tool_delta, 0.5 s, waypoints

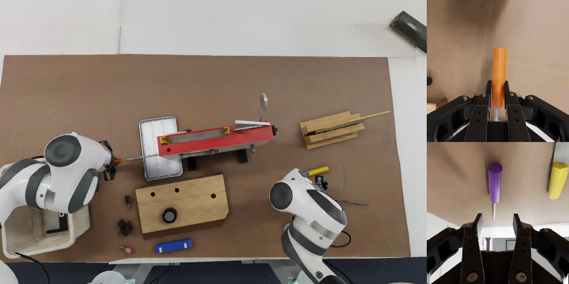R 428 815 -88, 71 69 -9, 13 0 99, 47. L -336 816 36, -10 99 -2, -22 0 98, 19. Camera 885, 2 99 13, 100 -3 0

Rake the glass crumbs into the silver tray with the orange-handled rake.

R500500500500500500501 L510499499500501500481
